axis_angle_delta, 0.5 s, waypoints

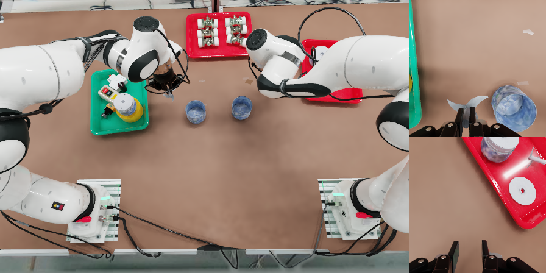R 500 -261 122, 17 -43 -88, -61 -75 25, 33. L 422 196 170, -3 0 -100, 11 -99 0, 12. Camera -62 34 1051, 31 2 -95, -2 -100 -3

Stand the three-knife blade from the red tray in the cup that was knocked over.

right position: 2.4 -17.1 3.0; rotation: 0.29 0.33 0.90 32.7; gripper: 3.2
left position: -6.0 -10.0 -2.8; rotation: 0.18 -0.97 0.14 1.8; gripper: 0.0
